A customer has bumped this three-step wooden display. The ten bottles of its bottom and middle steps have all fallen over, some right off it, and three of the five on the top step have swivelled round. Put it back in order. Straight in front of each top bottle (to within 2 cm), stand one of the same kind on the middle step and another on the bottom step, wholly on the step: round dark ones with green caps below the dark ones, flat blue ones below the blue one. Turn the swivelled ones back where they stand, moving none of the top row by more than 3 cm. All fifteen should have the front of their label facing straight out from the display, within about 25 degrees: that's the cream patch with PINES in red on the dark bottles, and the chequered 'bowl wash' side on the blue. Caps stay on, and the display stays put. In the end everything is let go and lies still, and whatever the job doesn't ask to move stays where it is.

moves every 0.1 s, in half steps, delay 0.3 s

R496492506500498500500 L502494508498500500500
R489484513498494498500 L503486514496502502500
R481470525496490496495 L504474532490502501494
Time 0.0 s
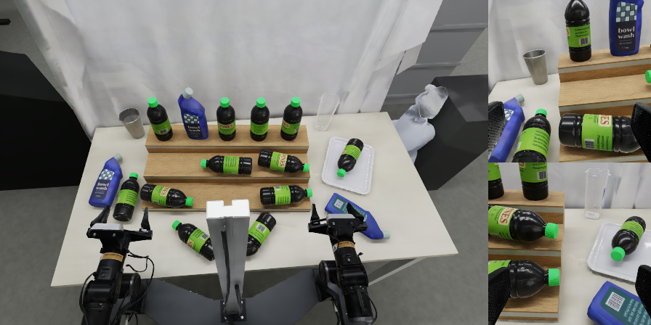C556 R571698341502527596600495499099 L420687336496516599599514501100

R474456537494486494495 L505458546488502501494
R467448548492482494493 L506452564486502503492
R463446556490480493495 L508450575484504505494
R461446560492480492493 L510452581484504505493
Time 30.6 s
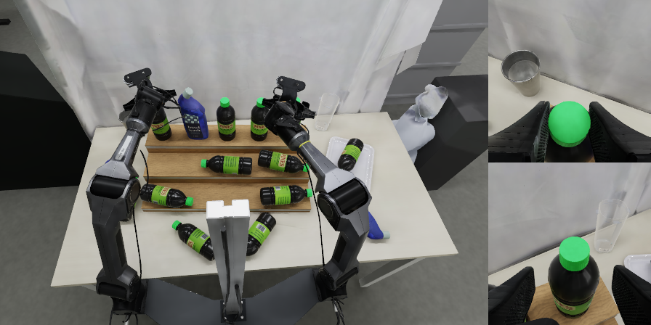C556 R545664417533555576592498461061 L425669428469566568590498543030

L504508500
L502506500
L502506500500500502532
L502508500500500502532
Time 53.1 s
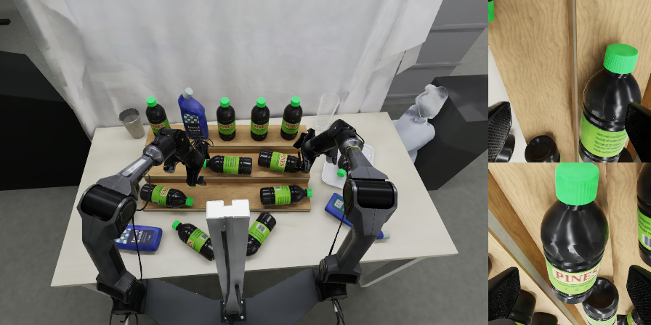C556 R551706392455586522476512404085 L473706381529595514508483598090

R498500500 L535490518500500492500
L531492514498500494500
L529492514
L529492512500500494500
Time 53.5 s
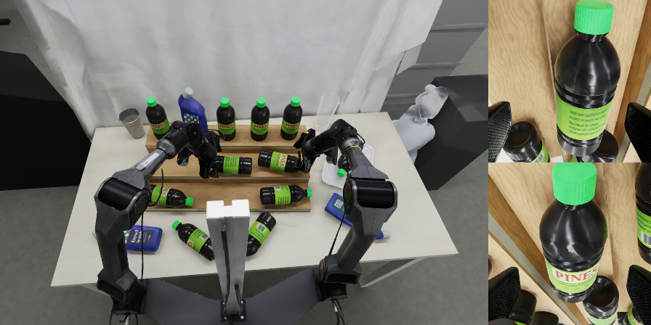C556 R551706391453586521475510404085 L482706387532594515507482598090

L526492509500500494500
L524492509
L524490509
L522490509500500494500
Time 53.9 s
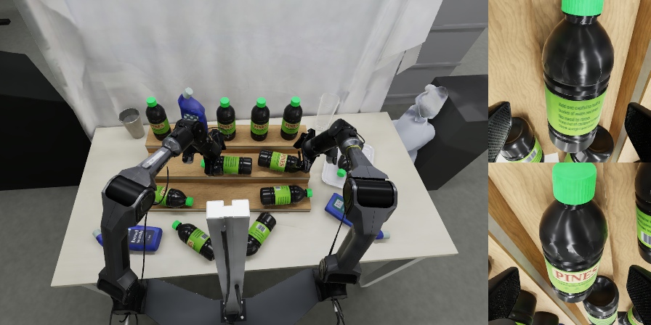C556 R551707392453586521475510404085 L485707389533593515507482598090

L522490509500500494500
L518492505
L514490501
L510490499
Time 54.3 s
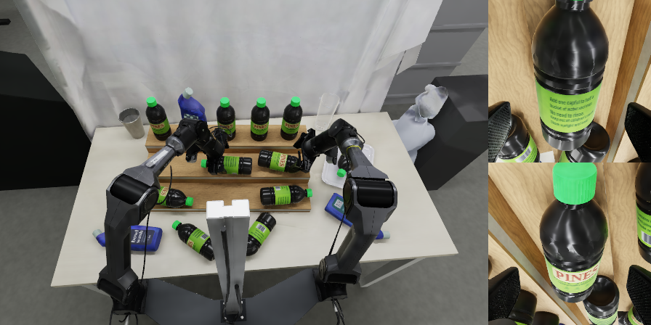C556 R551706392453586521475510404085 L487707391534593515506481598090

L508488498
L508488500
L508488498
L506490498
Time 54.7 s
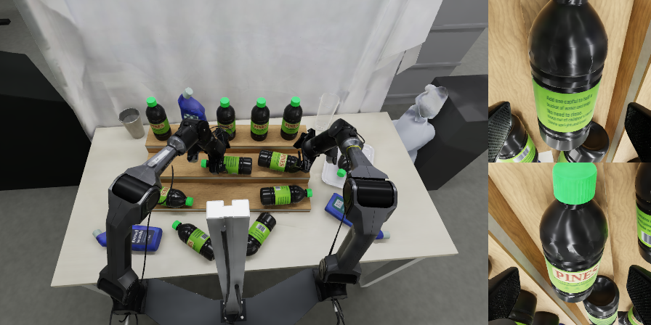C556 R551706392453586521475510404085 L488707391534593515506481598090

L504494498
L502496498
hold
hold
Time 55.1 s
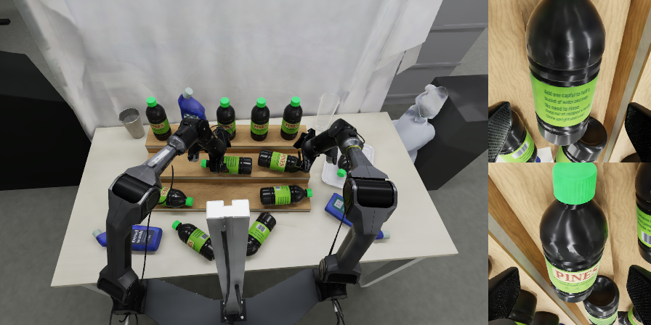C556 R551706392453586521475510404085 L489706391536592515506481598090

hold
L502508502
L504518502
L510536505
L512556509500502500500
L513568513
L511572513
L509562511500502502500
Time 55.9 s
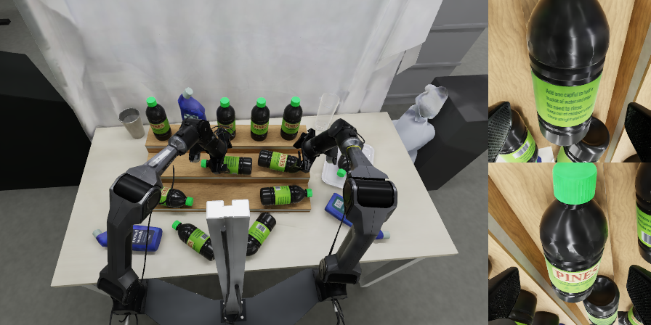C556 R551706392453586521475510404085 L490708391536592514506482598090

L508550508
L504532506
L502516506
L502508506
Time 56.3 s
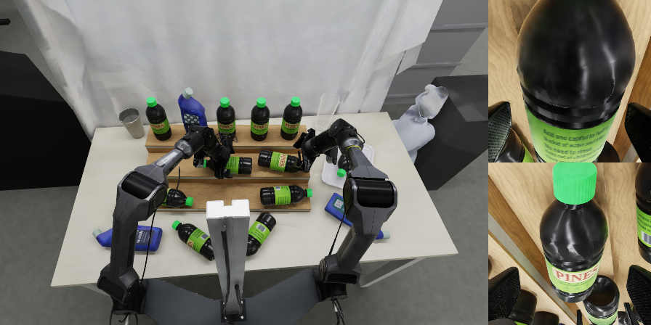C556 R551706392453586521475510404085 L492720392535593512507484599090

L500506504
L500506504
L500506502
L498506500500500500460
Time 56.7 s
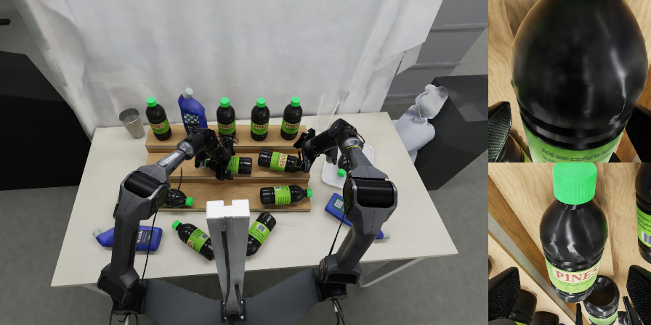C556 R551706392453586521475510404085 L492721393536593513507484598090

L498504500500500500460
L500502500500500500463
L498502498500500500473
L498502500500500500473
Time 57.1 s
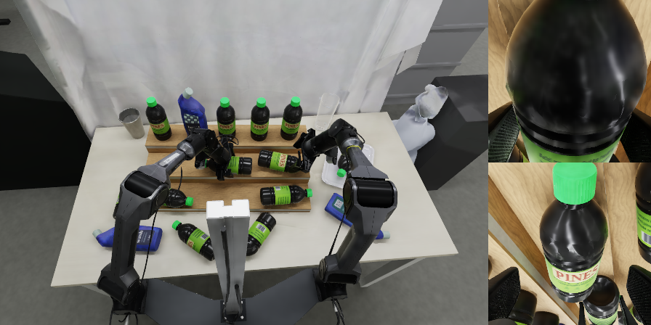C556 R551706392453586521475510404085 L492721393536592514507483598066

L500502500500500500473
L500488498
L498474498
L500444498
L500416500
L502420504
L505428512508498494490
